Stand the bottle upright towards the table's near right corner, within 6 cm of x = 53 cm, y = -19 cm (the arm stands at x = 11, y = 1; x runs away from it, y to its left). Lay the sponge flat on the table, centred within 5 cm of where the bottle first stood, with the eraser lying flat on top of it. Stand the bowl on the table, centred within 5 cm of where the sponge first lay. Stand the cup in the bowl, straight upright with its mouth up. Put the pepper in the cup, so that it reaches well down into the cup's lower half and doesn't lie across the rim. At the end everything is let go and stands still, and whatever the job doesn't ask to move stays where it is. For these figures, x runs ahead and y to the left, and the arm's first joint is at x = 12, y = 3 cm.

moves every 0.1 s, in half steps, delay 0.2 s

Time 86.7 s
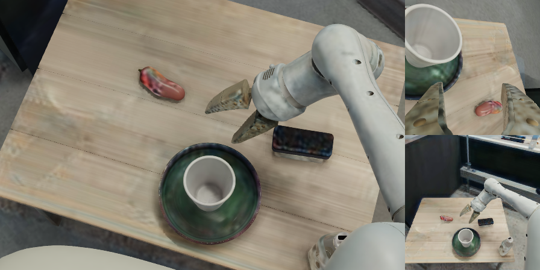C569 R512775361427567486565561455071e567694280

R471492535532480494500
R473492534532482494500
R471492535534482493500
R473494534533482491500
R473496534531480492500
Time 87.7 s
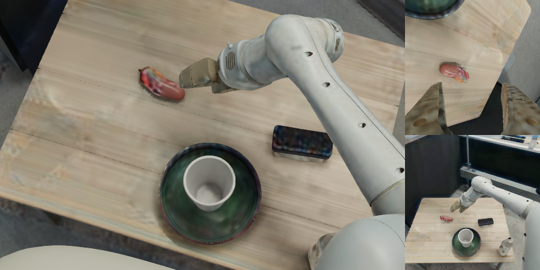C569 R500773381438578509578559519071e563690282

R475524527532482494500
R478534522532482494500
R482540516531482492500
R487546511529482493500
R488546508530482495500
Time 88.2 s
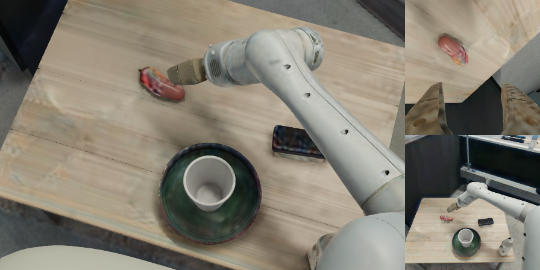C569 R495778389441577524576542549071e563694283

R490552508532482494500
R491556505532482494500
R490556501530482495500
R492552501524486496500
R493540498516490497500
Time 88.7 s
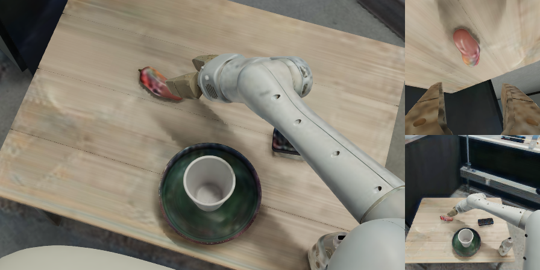C569 R492792392441571538567516573071e567703283

R493532498512492498500
R493528498510494499500
R495526497508496499500
R495520497506496500500
R495516497504496499500
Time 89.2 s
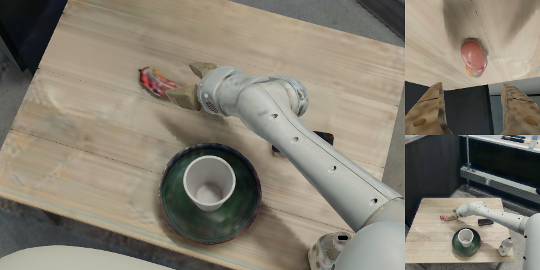C569 R492800393440568543562505578071e570710284

R495516497506496498500
R496514499506496500500
R495516497504496501500
R497512499
hold
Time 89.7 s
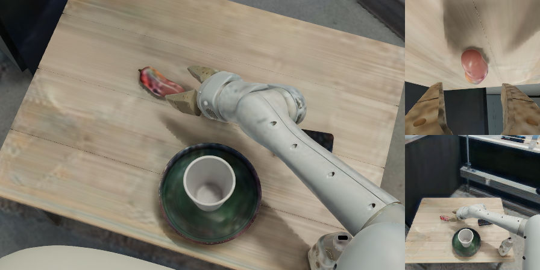C569 R491804392439566544559500581071e571714284

hold
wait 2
R493520504
R487544511
R482560508
R479560507
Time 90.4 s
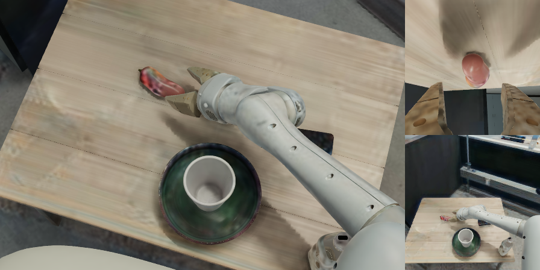C569 R490807393439565545559499581071e571717285

R487538504500498500460
R494514500500498500460
R498502501500500500460
R497500499500500500463
R497500499500500500468
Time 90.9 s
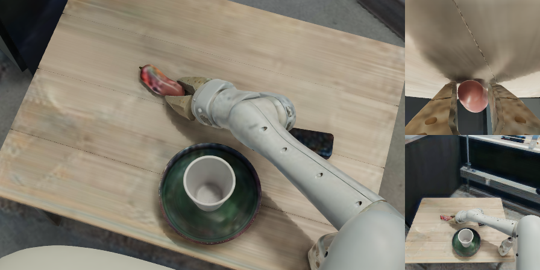C569 R488816395439565545559499581036e570723289

R497500499498500501469
R497500497497500499469
R497476499
R497450499
R497434499
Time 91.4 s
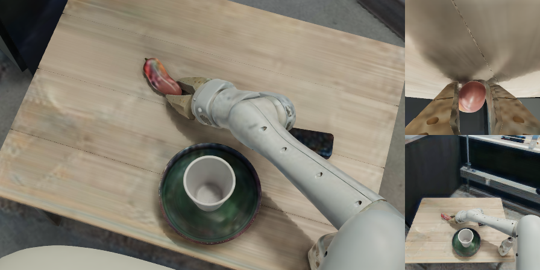C569 R488815395440566545559500581033e569721289

R499434498
R500460500
R500486500
hold
hold
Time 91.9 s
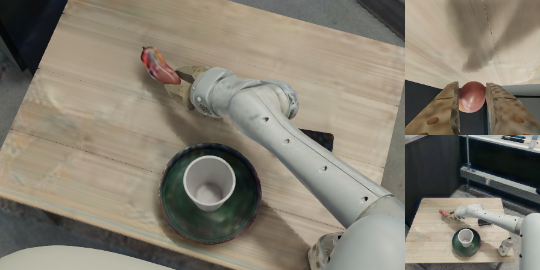C569 R488804395440566545559499581033e569713286

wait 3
R505472477489508499490
R512446458480518498490
R517436456479520492490
R518444458477522493490
R515450462475522493490
R513452462475520493490
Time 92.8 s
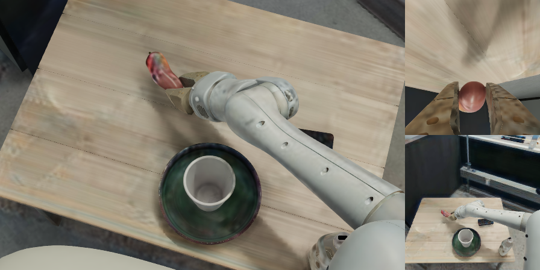C569 R490795387446573541569511571033e567699282

R510454465475520493490
R510456465475522493490
R510458467475522493490
R510458467475520495490
R508460468473522496490
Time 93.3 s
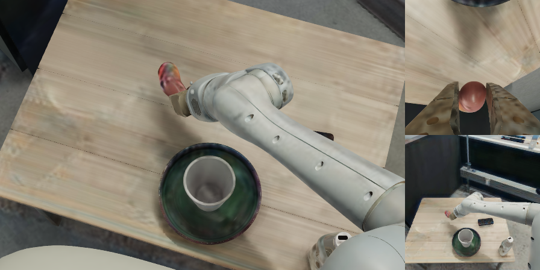C569 R493784376458586530585525547033e559680276

R509460470473522494490
R508460474475522495490
R507460475475522495490
R510462472475522495490
R508460472475522495490
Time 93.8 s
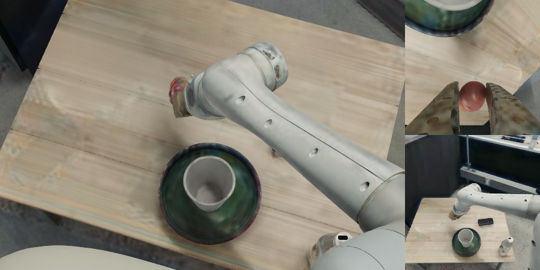C569 R496776367466593515592530523033e554672274

R510462472473522496490
R507462475473522496490
R508462472475522495490
R507462470475522495490
R509462470473524496490
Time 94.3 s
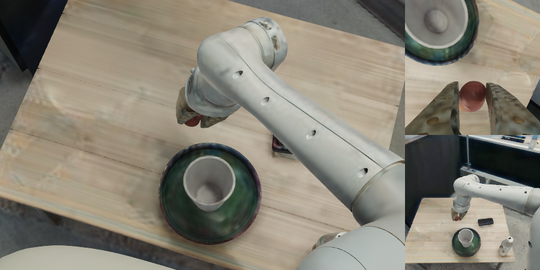C569 R499767359471596498595529495033e550667274

R509464470473524496490
R510464467475522495490
R510464465475522495490
R511462463473522496490
R512464460473522496490
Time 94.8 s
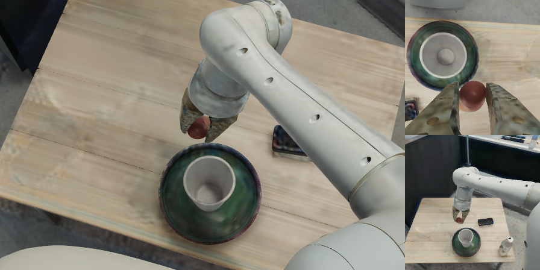C569 R501759349472594479592521468033e548664274

R513478456475522495490
R513490456478520497490
R513496468484514497490e490486495
R509512482489510497490e489488504
R504522492493506498490
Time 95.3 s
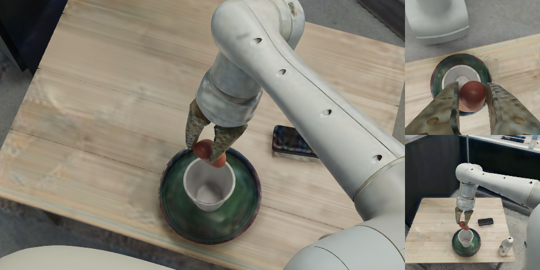C569 R505753337469588463584507446033e547663274

R502524493493506498490
R502522493494506500490
R501518496496504499490
R501518496496504499490e489494510
R503516495496504499490e487492511
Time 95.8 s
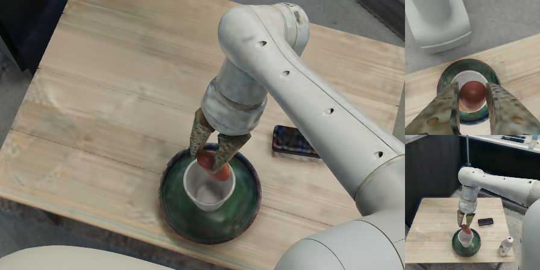C569 R506757335468586460581503442033e546663275

R503514497
R499512498497502499490
R499508498
R500504500
hold
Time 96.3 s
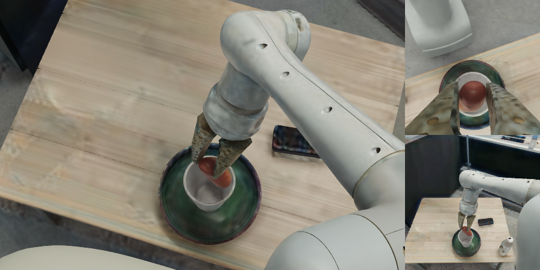C569 R506760334467585458580501440033e545662276

hold
R497532505501502497490
R498562507
R499564503501502496490
R498564501
R496564499
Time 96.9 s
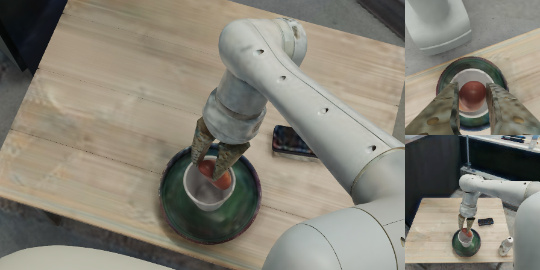C569 R506770335468586460578500438033e546665279

R497560499
R499534498
R499528498
R498530501
R499532498
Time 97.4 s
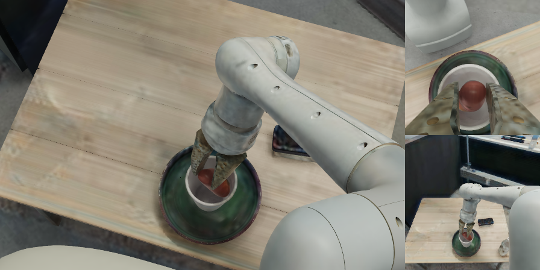C569 R506780335469586460578500438033e547669283

R500526500
R500518500
R500514500
R500516500
R500518500
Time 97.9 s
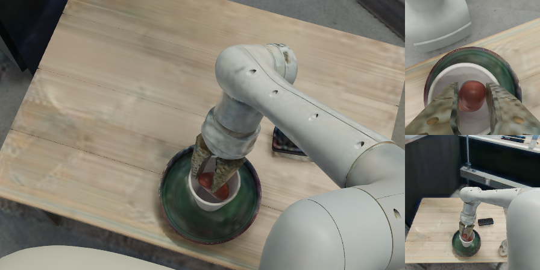C569 R506786335468586460578500438033e547671285

R500518500
R500516500
R500510500500500500514
R502504499500500500513
R502502499500500500510
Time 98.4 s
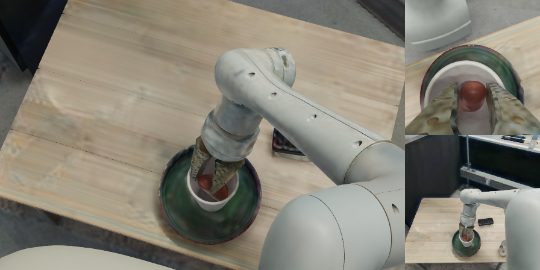C569 R505790335468586460578500438033e547673287

hold
hold
hold
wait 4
R504466507
R511432515
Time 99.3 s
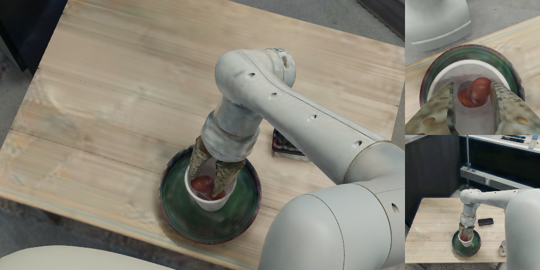C569 R506790335468586460578500438044e547672287

R512410523504500499540
R511410520504500499540
R505410515502500499532
R504410511502500499513
R499444509
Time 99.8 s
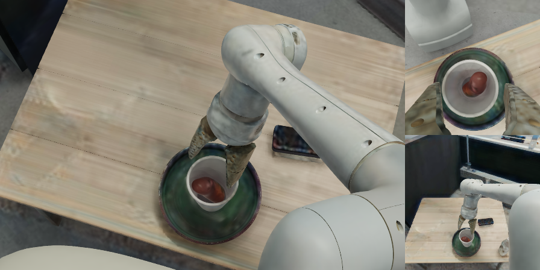C569 R509773337469586460578499438082e546667282

R498480507
R498496501
hold
hold
hold
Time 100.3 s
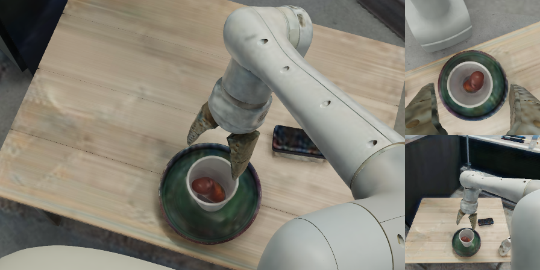C569 R509764339469586460578499438090e545664279

hold
hold
hold
hold
hold
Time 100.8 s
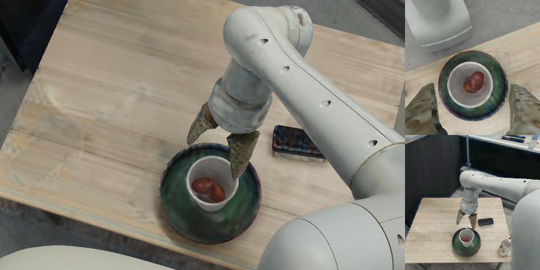C569 R509764338469586460578499438090e545664279

hold
hold
hold
hold
hold
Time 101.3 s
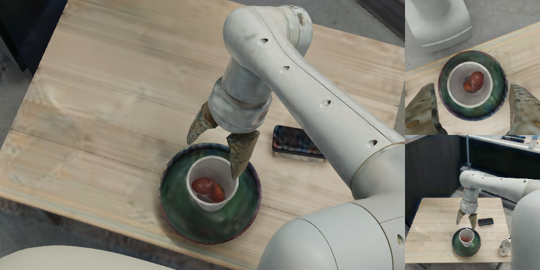C569 R509764338469586460578499438090e545664279

done
